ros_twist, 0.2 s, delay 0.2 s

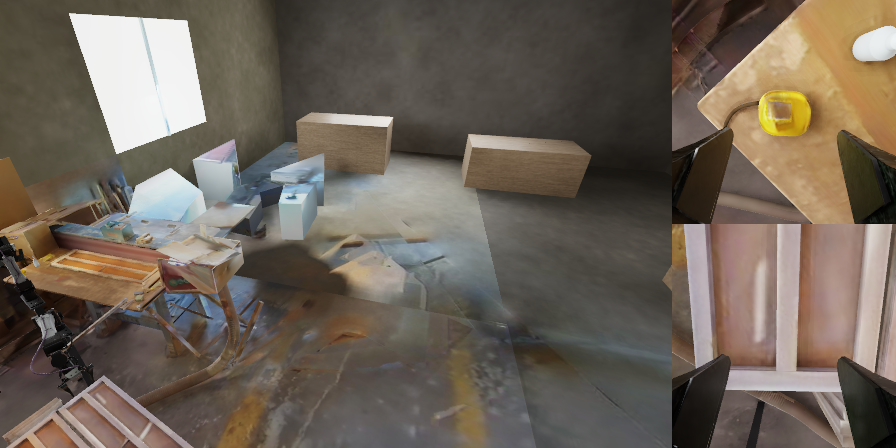R -84 -843 72, 6 -62 -78, -100 -10 0, 86. L 46 627 91, 21 54 -82, 93 -36 0, 86. Camera -186 -2428 1556, 71 50 -50, 58 -82 0

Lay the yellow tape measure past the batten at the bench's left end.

right_twist: {linear: {x: 0.001, y: -0.002, z: 0.000}, angular: {x: 0.00, y: 0.00, z: 0.00}}
right_gripper: {position: 0.087}
left_twist: {linear: {x: -0.001, y: 0.000, z: 0.000}, angular: {x: 0.00, y: 0.00, z: 0.00}}
left_gripper: {position: 0.087}
